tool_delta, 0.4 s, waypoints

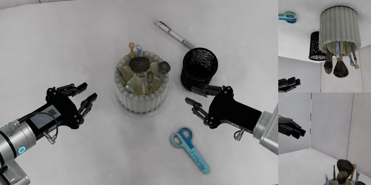R 114 819 268, -82 29 49, 49 -7 87, 23. L -102 770 258, 69 37 63, -67 0 74, 18. Camera 1029, 0 95 32, 100 0 0

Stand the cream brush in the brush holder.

R500499495500500500499 L500500500500500500501
